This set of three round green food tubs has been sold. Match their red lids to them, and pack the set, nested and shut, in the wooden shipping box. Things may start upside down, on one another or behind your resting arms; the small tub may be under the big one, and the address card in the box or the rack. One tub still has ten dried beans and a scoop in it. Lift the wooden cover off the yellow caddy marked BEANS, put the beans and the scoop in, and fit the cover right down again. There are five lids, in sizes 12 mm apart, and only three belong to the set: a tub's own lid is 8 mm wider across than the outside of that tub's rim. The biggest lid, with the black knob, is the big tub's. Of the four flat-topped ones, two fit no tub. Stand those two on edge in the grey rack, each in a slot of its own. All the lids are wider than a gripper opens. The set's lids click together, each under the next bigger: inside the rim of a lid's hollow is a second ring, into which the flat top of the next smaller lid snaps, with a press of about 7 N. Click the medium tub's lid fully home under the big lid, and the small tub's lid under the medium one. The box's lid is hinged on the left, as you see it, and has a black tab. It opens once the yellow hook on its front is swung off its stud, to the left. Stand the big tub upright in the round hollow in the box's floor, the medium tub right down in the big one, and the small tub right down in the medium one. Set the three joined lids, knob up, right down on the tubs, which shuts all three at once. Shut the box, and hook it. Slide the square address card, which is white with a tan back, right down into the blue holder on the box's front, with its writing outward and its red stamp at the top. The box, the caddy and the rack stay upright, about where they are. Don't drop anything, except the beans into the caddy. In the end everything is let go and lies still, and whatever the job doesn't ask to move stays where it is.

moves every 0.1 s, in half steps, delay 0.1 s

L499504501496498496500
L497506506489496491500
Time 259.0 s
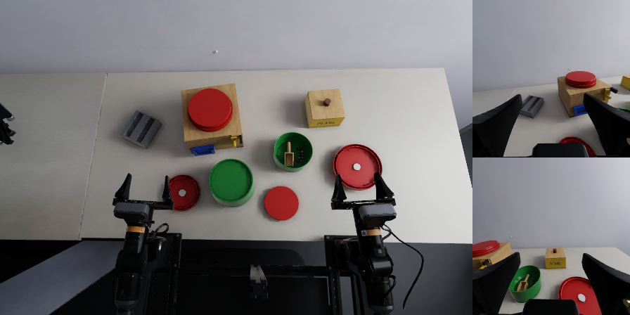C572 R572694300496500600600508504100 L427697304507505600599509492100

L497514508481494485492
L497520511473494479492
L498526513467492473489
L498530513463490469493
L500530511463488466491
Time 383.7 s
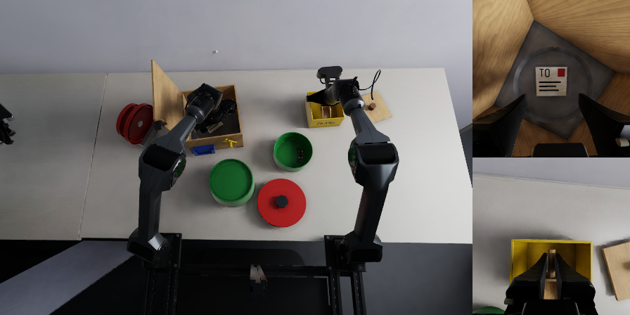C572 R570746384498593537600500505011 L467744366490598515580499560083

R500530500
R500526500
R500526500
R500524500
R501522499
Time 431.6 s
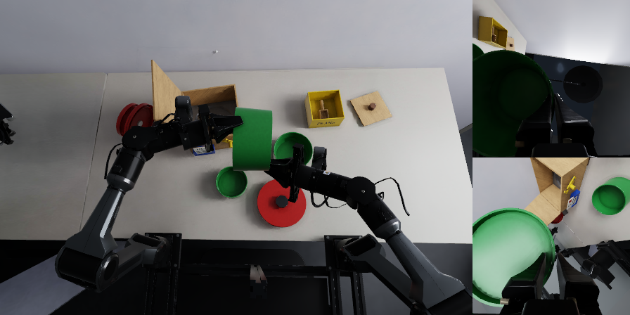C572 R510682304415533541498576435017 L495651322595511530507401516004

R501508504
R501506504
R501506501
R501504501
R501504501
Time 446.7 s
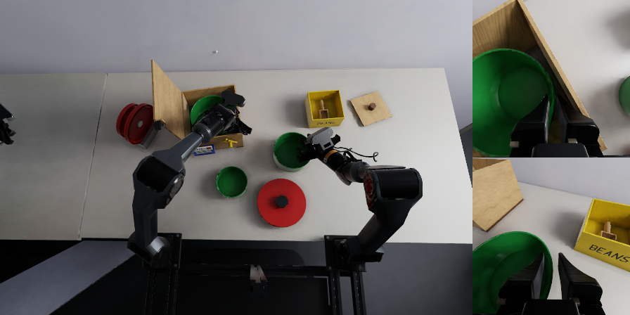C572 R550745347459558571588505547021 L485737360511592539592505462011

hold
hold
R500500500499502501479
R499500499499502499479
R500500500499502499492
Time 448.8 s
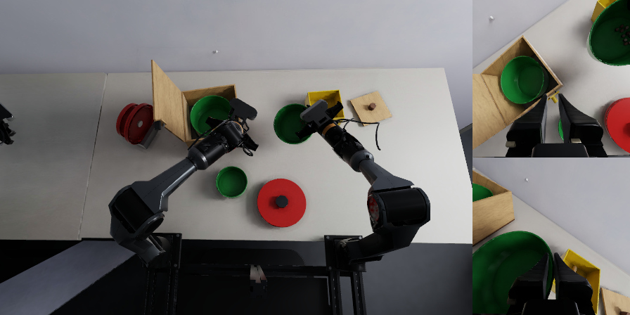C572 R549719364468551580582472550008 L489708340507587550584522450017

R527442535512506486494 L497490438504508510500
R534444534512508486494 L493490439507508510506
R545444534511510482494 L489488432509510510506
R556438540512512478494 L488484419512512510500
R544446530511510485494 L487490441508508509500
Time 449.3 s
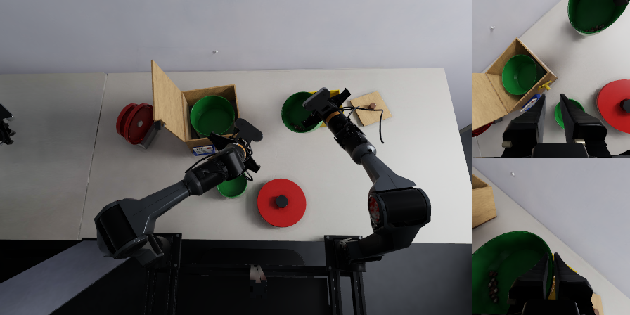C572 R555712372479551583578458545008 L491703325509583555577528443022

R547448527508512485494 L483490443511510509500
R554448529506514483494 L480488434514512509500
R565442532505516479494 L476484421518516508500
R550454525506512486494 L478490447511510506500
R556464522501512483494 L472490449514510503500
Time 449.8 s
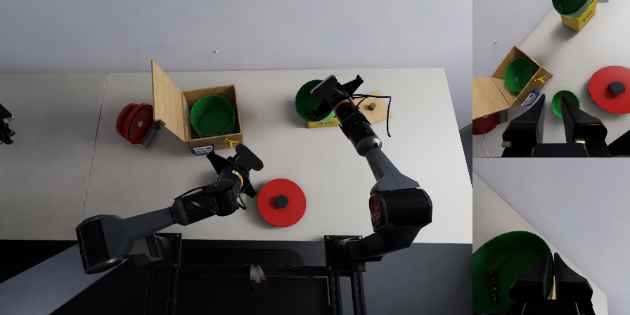C572 R565705377494551586575446538007 L491698311516577561569535437022

R567472525498512477494 L468488442518516502500
R564474525495512477494 L470488444520516504500
R574480527492514477494 L470486449521516499500
R577484530490514474494 L468486453523516498500
R567486525491512478494 L470490462520514498500
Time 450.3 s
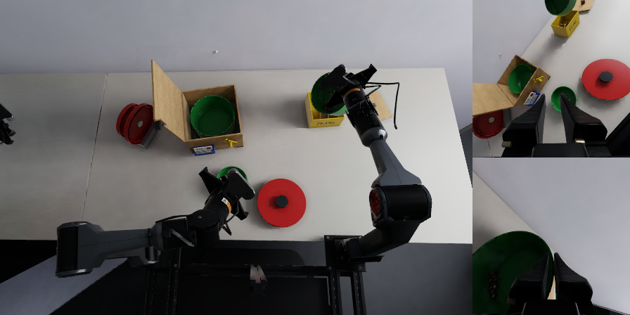C572 R577702382509555583567435536007 L488694298527569567561541432022

R563494521489510480494 L477502481517510498500
R553500519489506483494 L483510494514508498500
R547502519491506484494 L487516501513506499500
R542500516492506488494 L491514502510506499500
R531496513496504493494 L496510501507504499500
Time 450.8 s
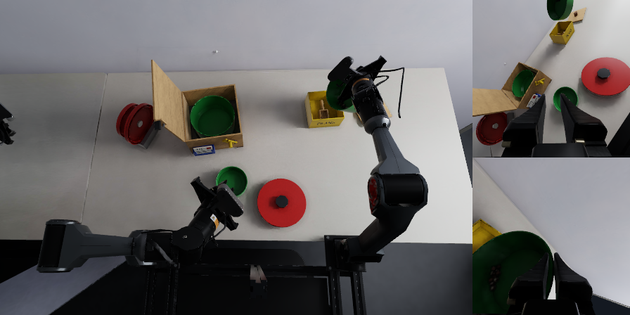C572 R589704386522562575560430540007 L484694294535561571556547432022

R525496510497502494494 L499506501
R518498508497502494494 L499506501
R517500509497502494494 L497506503
R517500509496502496494 L496506501
R517500509497502494494 L496504501
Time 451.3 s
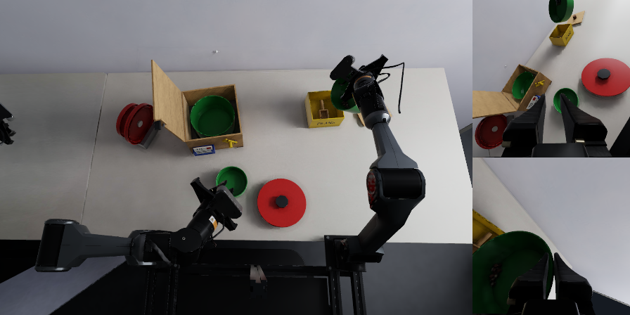C572 R591707387525565572557430543007 L484694294537559571556547432022

R518500508497502494494
R514496506
R513490505
R511484506
R511482506
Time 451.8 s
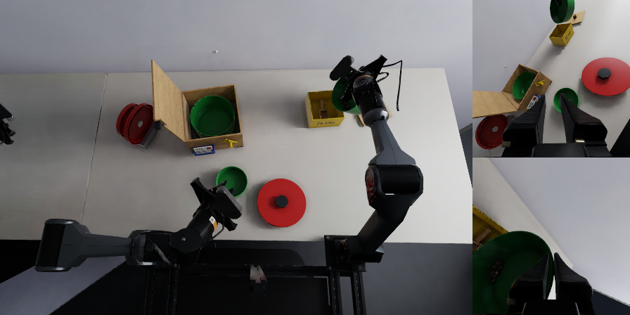C572 R592709387526567570556431545007 L484695294537559572556548432022

R510484505
R510484505
R508486503
R506488503
R503492503
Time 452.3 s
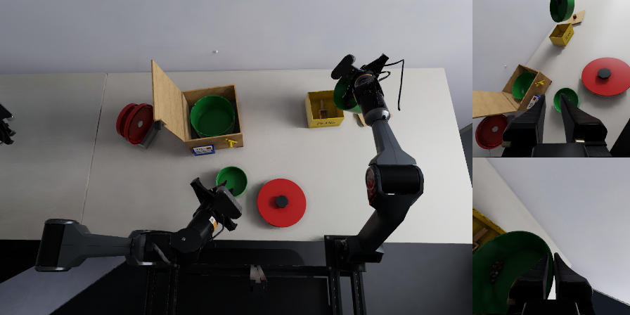C572 R593708388527566570556430544007 L484695294537559572556548432022

R500494503
R499494501
R499496501
R499496501
R499496501
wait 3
R490502504493496493494
R481506506485494484494
R476512506478492476494
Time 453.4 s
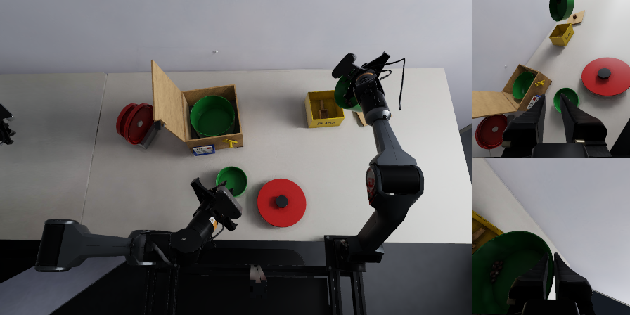C572 R594705389528565571553428545007 L484695294537559572556548432022

R470526503471492472494
R472530499470492470494
R473530498472494469494
R473528498473490468494
R472528499474488469494
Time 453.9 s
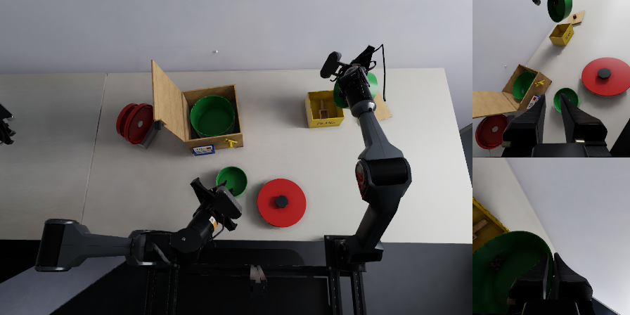C572 R588707391536568564537427557007 L484695294537559572556548432022

R472530502474484469494
R472532502477484469494
R472532502477482469494
R472532502479482468494
R472528499482482465494
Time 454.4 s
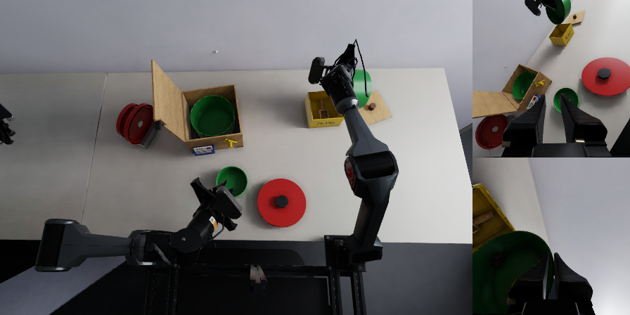C572 R580710393541568561513430570007 L484695294537559572556548432022

R473528498484482465494
R472524493490482466494
R472526490493480466494
R471530489494478467494
R466526490496478469494
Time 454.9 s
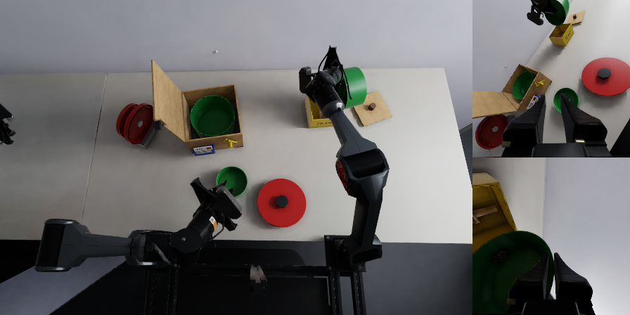C572 R575713393546562564489433573007 L484695294537559572556548432022

R468520489496478469494
R469516487491480467494
R472516488490484466494
R475518488489486464494
R479526484490490460494
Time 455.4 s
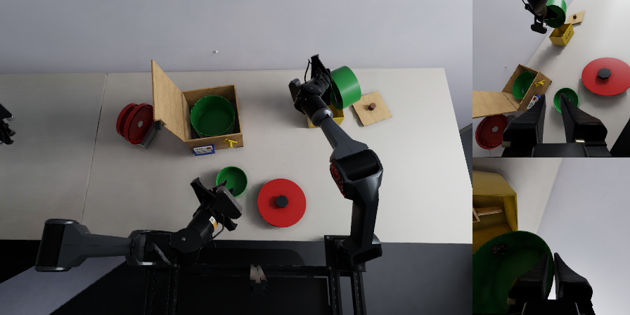C572 R567715393546554571465438570007 L484695294537559572556548432022

R485534478490494457494
R488536475499500457494
R491530476507504458494
R498522480507506469494
R501518483507508472494
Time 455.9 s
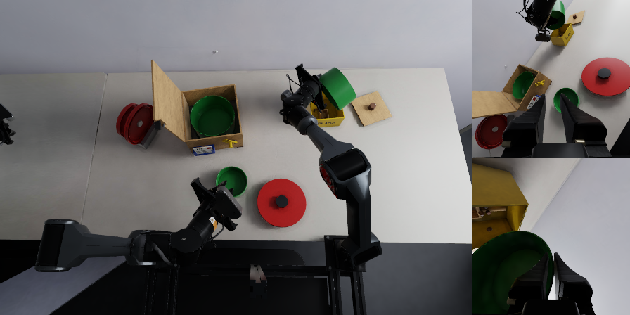C572 R561719391552543574447448567007 L484695294537559572556548432022

R501516483508508473494
R502516482510508472494
R505514482507508478494
R502512482507506478494
R499510482508506476494
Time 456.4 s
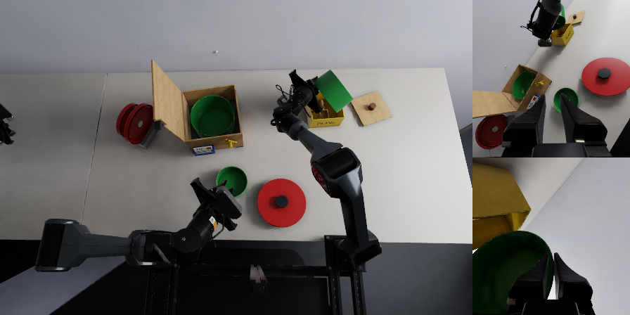C572 R559721390557531576441450564007 L484695294537559572556548432022

R499510482508506473494
R504510483507506478494
R508508485504506483494
R511504485502506487494
R512504486502506490494
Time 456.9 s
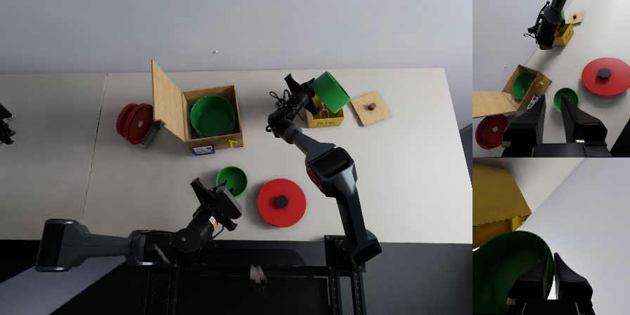C572 R557721389558524578437453562007 L484695294537559572556548432022

R512504486500506489494
R512504486499506490494
R510504488500504492494
R505504493
R502502496
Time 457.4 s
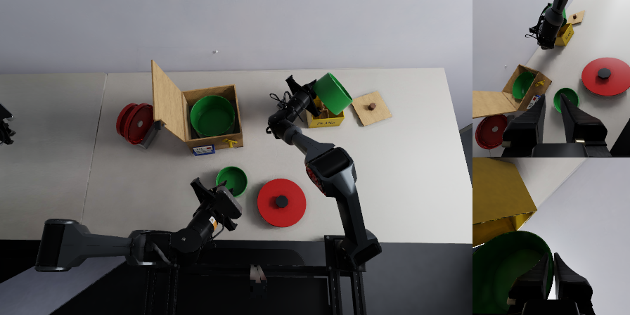C572 R559722388561522576437455563007 L484695294537559572556548432022

hold
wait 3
R504494504497500506494
R508490506492500512494
R514480509486500524494
R518468513483500532494
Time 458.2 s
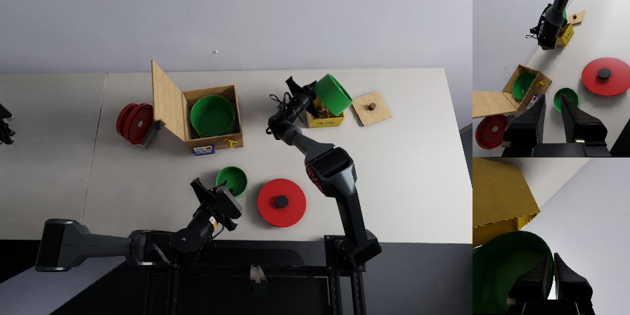C572 R559722388560526575438455565007 L484695294537559572556548432022

R525458518481500539494
R525454521481498545494
R497452511481494547494
R467450500484492550494
R435454489488488546494
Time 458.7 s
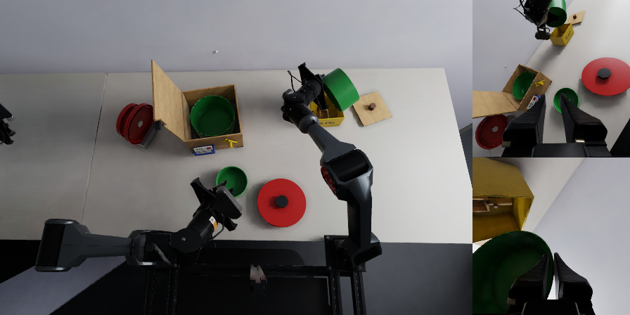C572 R563715389551552568454450573007 L484695294537559572556548432022

R414460481494486544494
R412464481497486538494
R406466481496484537494 L500502500
R406464478496484537494
R410464477497484535494
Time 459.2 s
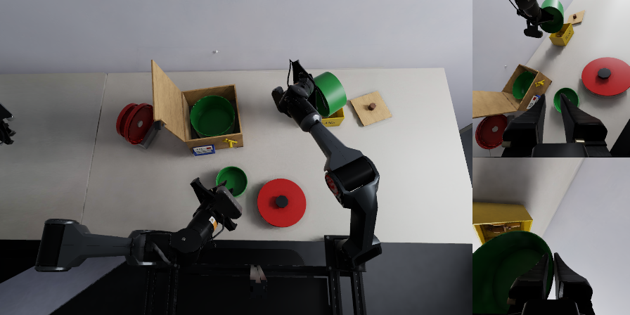C572 R550711384536567566462446575007 L484695294537559572556548432022

R410462474497484535494
R409460472497484535494
R409458472497484535494
R408454471499482537494
R409452469499482537494
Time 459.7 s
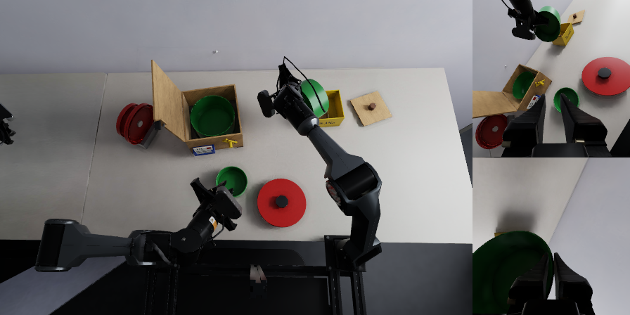C572 R534708376516576562467445577007 L484695294537559572556548432022

R409450469500482535494
R409448467500482535494
R408446465500480535494
R408444462500480535494
R433452477503486527494
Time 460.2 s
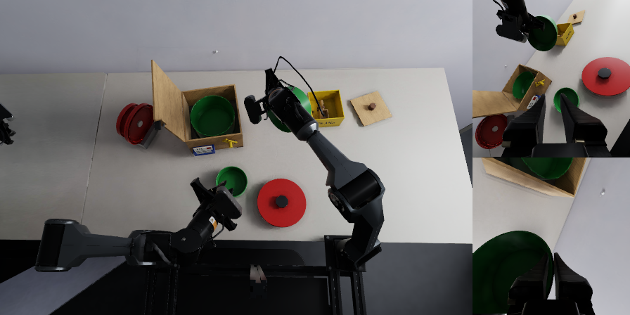C572 R518703368495581558470444577007 L484695294537559572556548432022

R434450476502486528494
R428446472502484531494
R418440464500482535494
R436446475503486527494
R433448472502486528494
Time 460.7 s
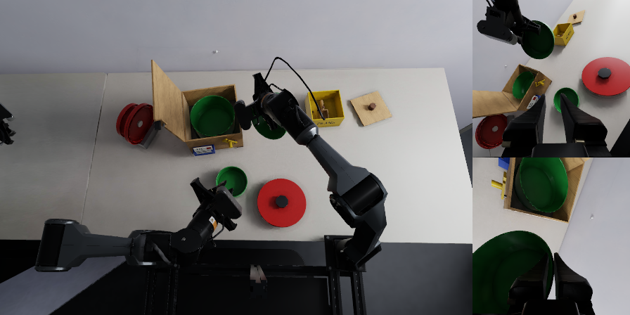C572 R506699360479582552471443577007 L484695294537559572556548432023

R429448467500484530494
R420444457499482534494 L499500501499500501500
R436448469502486528494
R433454466500486530494
R429458462496484531494
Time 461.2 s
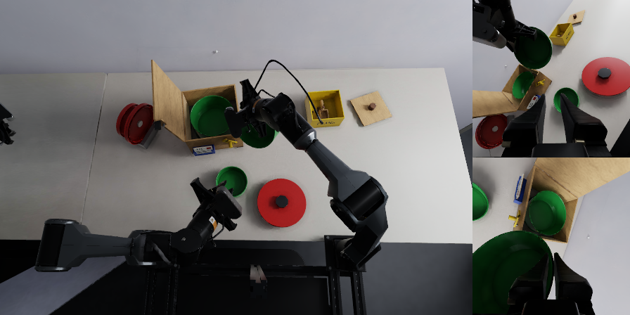C572 R495696352464582545470444578007 L484695294537559572556548432023

R421462453493482534494 L500500500
R417466446492482532494
R416472441489482532494
R420476443487484531494
R424478445487484531494
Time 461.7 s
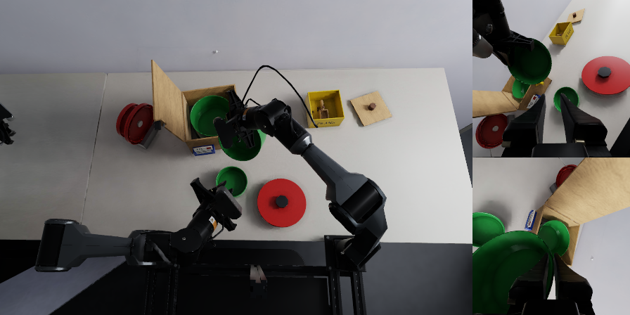C572 R481694339447579530468449580007 L484695294536560571555548432023

R433480451488488528494
R441482459489490526494 L500500500
R449484471492494524494
R457484480492496521494
R461484487495498518494 L500506503
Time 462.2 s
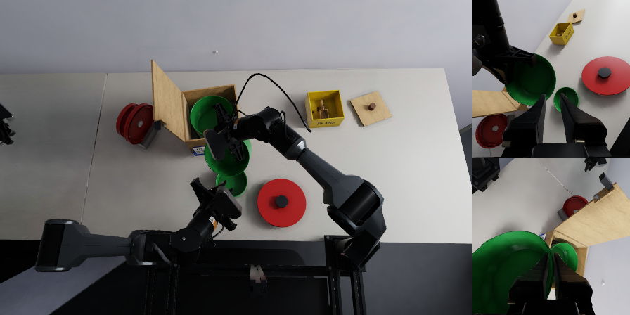C572 R472695329437576516465454581007 L484695294536560571555548432023

R465484492496500517494 L501510507
R469484493496500517494 L502512509
R470484495496500517494 L502514509
R472484496496502517494 L501516507
R472484496498502515494 L502516509
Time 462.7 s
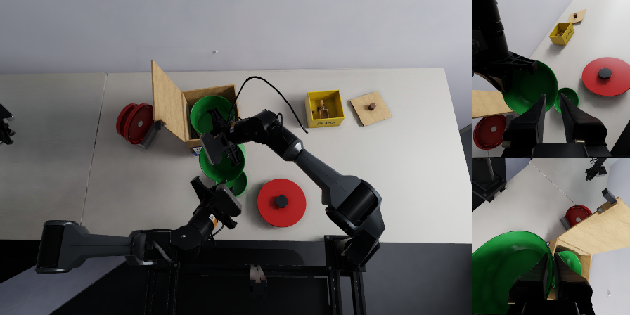C572 R469695326434574511464455582007 L484696296537560571556547432023

R473484498498502515494 L504516507
R477484505499504514494 L503514506
R480484511501506513494 L501512501
R481484512501506513494 L500510500
R484482512502506511494 L500508500
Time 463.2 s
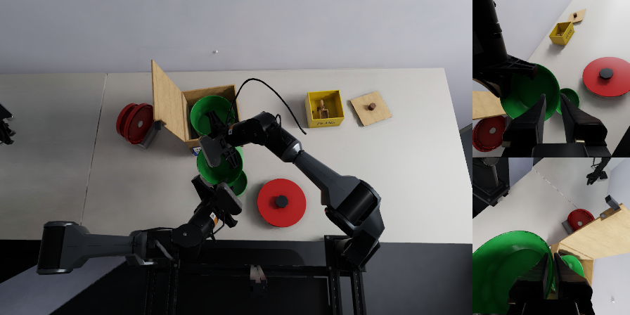C572 R468695324433574509463456582007 L484697296537560571556547432023

R484482512502506511494 L500508500
R484482512502506511494 L500508500
R485484511501506510494 L500506500
R490488507501504507494 L500504500
R494492503
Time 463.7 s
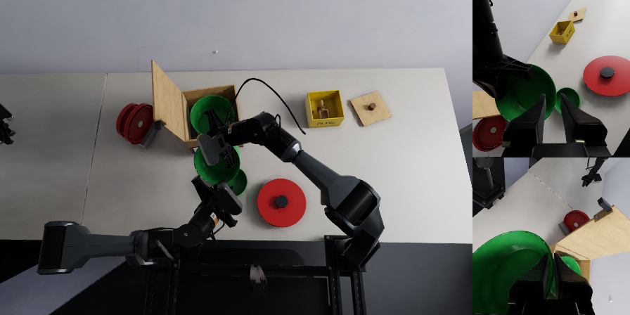C572 R466694325430571511467454582007 L484698297536560571556548432023

R499494501
hold
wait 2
L501510507
L501522513500500503500
L502528517
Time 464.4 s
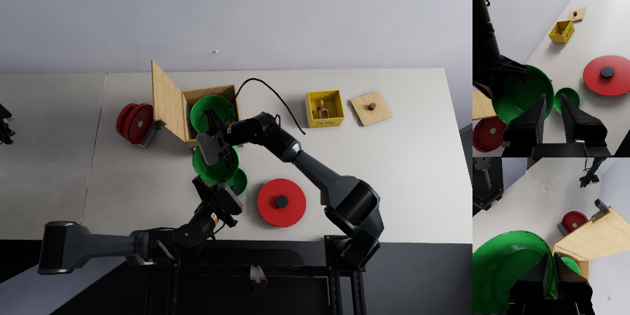C572 R465693325430570512468454583007 L484699297536560571555548432023

L503526519
L504522516
L502516514
L502514514
L502512514
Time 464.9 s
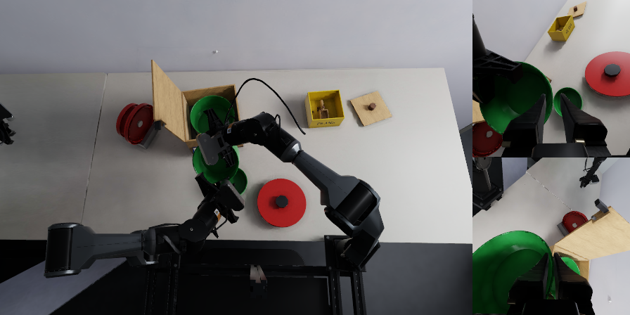C572 R465693325430570512468454583007 L485704300536560571554548431023

L501512513
L501512513
L500508508
L500504506
hold
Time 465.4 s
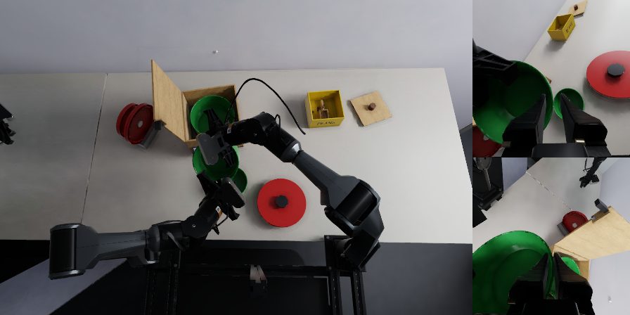C572 R465693325430570512468454583007 L485706302536560571554548431023

hold
hold
hold
L497500503500500500477
L499500501500500500477
L499500501500500500491
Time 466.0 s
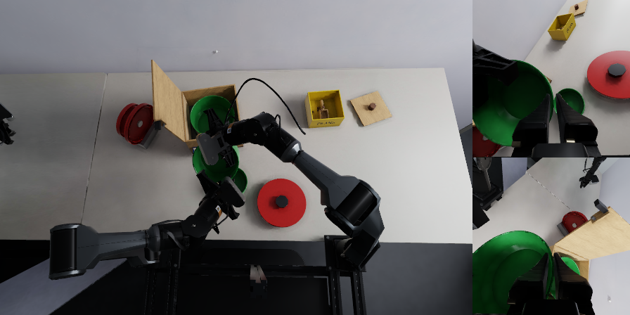C572 R465693325430570512468454583007 L485706303536560571556548432004

hold
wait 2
R499502499500498500514
R499504499500498500514
R499502499499498499510
R500506500 L500494500
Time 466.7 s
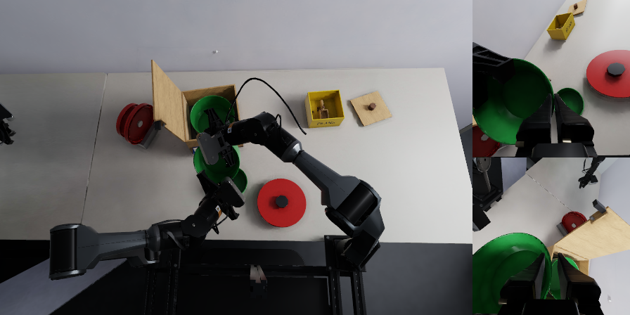C572 R465693325429569512469454583020 L485707302537561570554548431004

R500508500 L497494503
R501512499 L497494503
R501512499 L499494501
R501512501 L499494501
R501510501 L499496501
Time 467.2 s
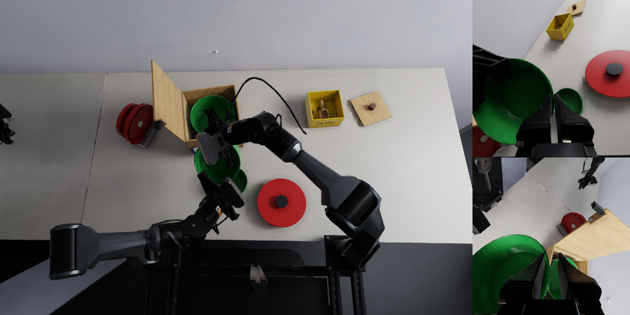C572 R465692325429569512468454583020 L485707302537561570554548430004

R501510501 L500496503
R501508501 L500496503
R501506501 L501496501
R501504501
hold
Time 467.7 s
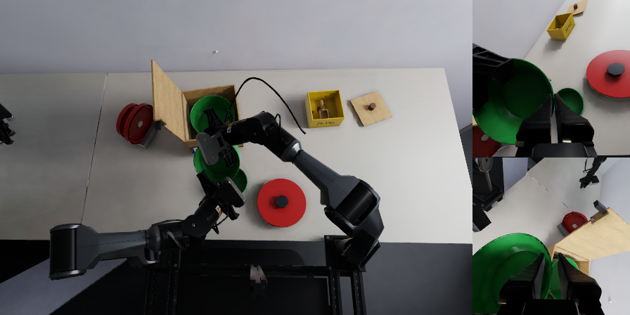C572 R465693325429570511468454583020 L485707302536561571554548431004

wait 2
R502484490
R505466479 L500498500
R519442480497506506500
R530418483494510511500
R530420488492510512500
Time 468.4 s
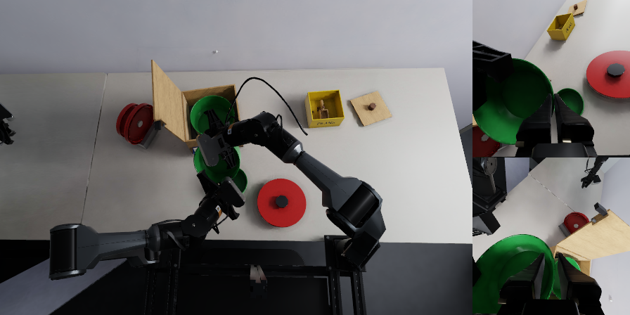C572 R467690323430571511468455583020 L485707302536561571554548431004

R542432513491516514500 L500498503
R551440532488520516500 L500496506500496500497
R560440545487524518500 L501494507
R543454531489518515500 L501496507
R541468536491520511507 L500500508497496503497
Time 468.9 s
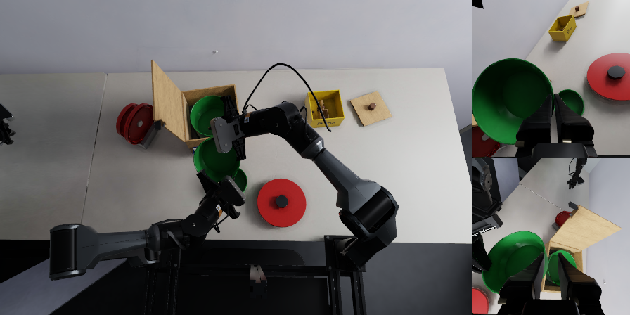C572 R476679328426566515481459589020 L486705303536560571556547432004

R546478547494522508507 L500500511497496503497
R554484559493526507500 L501500513497494506497
R545484546494520505500 L501504510497496506497
R544492544494520505500 L502500517497492506497
R546502550494520505500 L502496528494488505497
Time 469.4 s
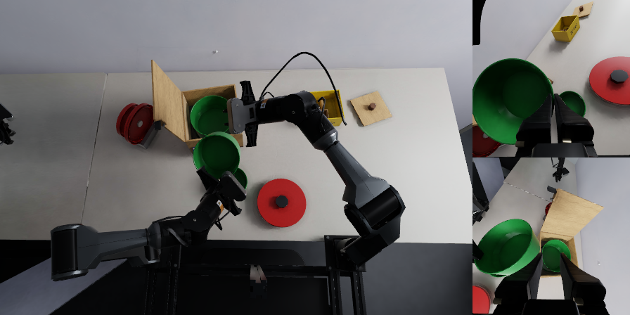C572 R485678338427565522495462592027 L486704305534561572559546433004

R554510562493524504500 L503492535491484505497
R540512550494520503500 L503496527494488505497
R540520550493520501506 L503494533491486505497
R547524554493520501506 L504492543488484505497
R558528563494524500500 L506486551487482504497
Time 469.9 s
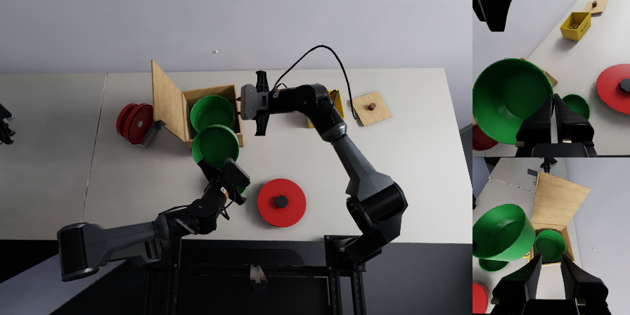C572 R494680347430566528506466594031 L486700312525564572566543438004

R546522553496520501500 L506494538490486504497
R546524550496520501500 L504494543489486502497
R553528552494522500500 L504492551484486501497
R563534556493524498500 L505486561483484499497
R551528546494520500500 L505492544487488501497
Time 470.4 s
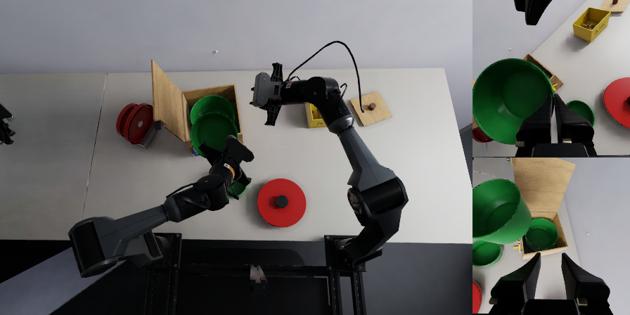C572 R506686358436568535519469593032 L487695324516571569575537445004

R553530543494520500506 L504494548487490498497
R558532545494522500506 L502492558486490497497
R567536549493524498500 L503486571483488494497
R554530540496520498500 L506492554487492495497
R557530538494520500500 L503496554488494492497
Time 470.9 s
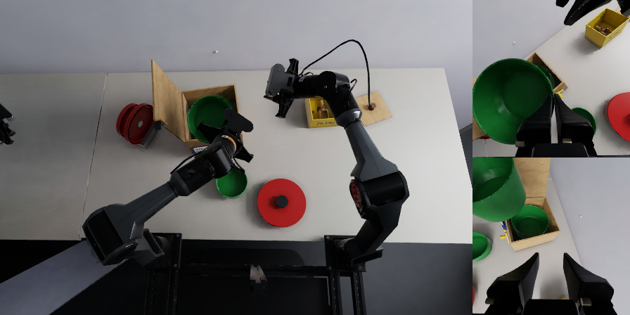C572 R517693367441571540529473592037 L486691336510577563582529451004

R564532539494522500500 L502496561486494491497
R573536544494524500500 L500494574485494489497
R559530535494520500500 L501496557490498493497
R560532532494520500506 L499512552488498492497
R564534531494522500506 L496524558483498494497
